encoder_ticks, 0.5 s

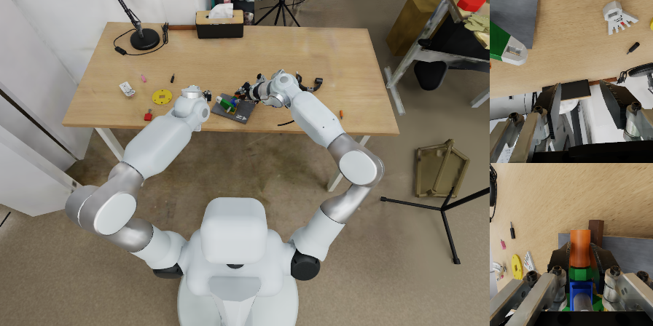R joints -100 -65 80 77 -145 -20 39, 647 5 45, 51 55 -66, -26 -63 -73, 20. L joints 70 74 -58 -96 4 -26 33, 603 148 113, 82 5 -57, 1 99 10, 41. Camera -131 -18 877, 48 -1 -88, 0 -100 1
911,1311,2956,2921,400,1825,2486,20,2845,2893,1390,958,2095,1751,2429,41

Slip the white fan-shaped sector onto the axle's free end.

911,1311,2956,2921,400,1825,2487,8,2940,2919,1390,1100,1874,1696,2627,42
